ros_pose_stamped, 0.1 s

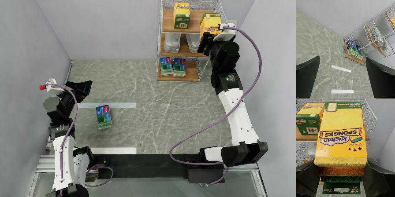R 427 -278 475, 100 -5 7, -5 -100 1, 66. L 295 296 311, 99 -15 -2, -8 -67 73, 85. Camera -170 0 974, 51 -1 -86, 0 -100 1
right_pose: {position: {x: 0.4274, y: -0.2777, z: 0.4754}, orientation: {x: 0.683, y: -0.015, z: 0.730, w: 0.020}}
right_gripper: {position: 0.0663}
left_pose: {position: {x: 0.2947, y: 0.2955, z: 0.3115}, orientation: {x: 0.674, y: 0.238, z: 0.619, w: 0.326}}
left_gripper: {position: 0.0846}

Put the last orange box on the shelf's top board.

right_pose: {position: {x: 0.4393, y: -0.2772, z: 0.4738}, orientation: {x: 0.684, y: -0.012, z: 0.729, w: 0.017}}
right_gripper: {position: 0.0505}
left_pose: {position: {x: 0.2947, y: 0.2954, z: 0.3115}, orientation: {x: 0.674, y: 0.238, z: 0.619, w: 0.326}}
